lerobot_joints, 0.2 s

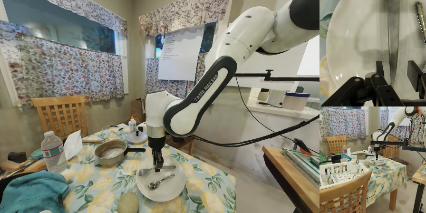R joints -3 52 11 -95 -15 144 -21, 651 83 45, -3 0 -100, -62 78 2, 36. Camera 497 429 434, 38 -89 -26, -91 -41 4
{"j1.pos": -3.1, "j2.pos": 52.0, "j3.pos": 10.9, "j4.pos": -94.9, "j5.pos": -15.1, "j6.pos": 143.9, "j7.pos": -20.6, "grip.pos": 40}

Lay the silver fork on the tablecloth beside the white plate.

{"j1.pos": -2.7, "j2.pos": 53.4, "j3.pos": 10.3, "j4.pos": -94.3, "j5.pos": -15.8, "j6.pos": 146.3, "j7.pos": -20.1, "grip.pos": 40}
